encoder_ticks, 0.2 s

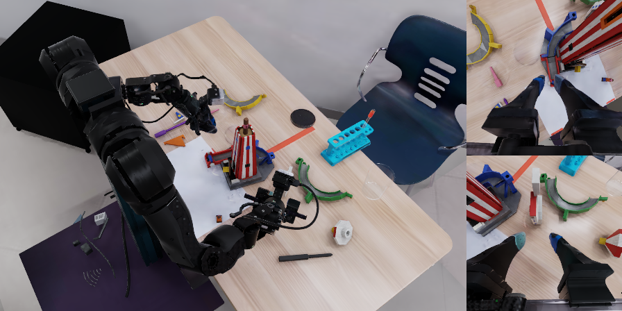R joints 11 35 -28 66 27 23 -17, 340 -177 65, 59 39 -70, 55 -84 0, 43. L joints -6 -29 26 98 -34 0 55, 301 94 118, 46 -34 -82, -46 -88 11, 16. Camera -98 -572 1094, 33 47 -82, 83 -56 1
2178,2449,1727,2802,2354,2311,1858,43,1977,1717,2346,3164,1661,2046,2677,16

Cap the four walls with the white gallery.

2178,2445,1724,2800,2351,2313,1865,44,1977,1717,2346,3164,1661,2046,2677,17
